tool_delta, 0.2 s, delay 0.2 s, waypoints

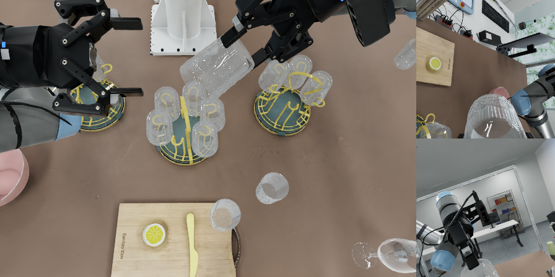R -66 276 235, 100 0 6, 5 33 -94, 87. L 67 318 286, -72 63 -30, -65 -76 -4, 68. Camera 815, 6 91 41, 100 -7 0

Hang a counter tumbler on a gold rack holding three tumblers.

R499500500500500499500 L447392503532510417459
